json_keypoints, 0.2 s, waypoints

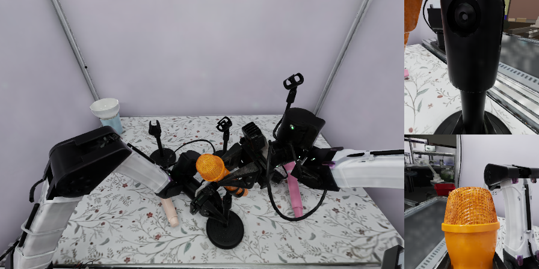R 141 -19 280, -40 92 0, 91 40 8, 35. L 156 -44 69, -65 -75 -10, -76 65 2, 16. Camera -91 9 579, 77 2 -64, 2 -100 -1
{"right": {"points": [189.0, -128.7, 279.6, 116.0, -29.5, 277.6, 166.4, -7.7, 282.1]}, "left": {"points": [233.9, 46.6, 81.7, 142.4, -32.2, 69.4, 169.5, -55.4, 68.8]}}

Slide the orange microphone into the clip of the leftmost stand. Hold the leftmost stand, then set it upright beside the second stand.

{"right": {"points": [199.0, -140.1, 248.9, 143.2, -33.5, 245.9, 161.6, -25.7, 246.4]}, "left": {"points": [233.9, 46.6, 81.7, 148.4, -37.3, 69.3, 163.6, -50.3, 69.0]}}
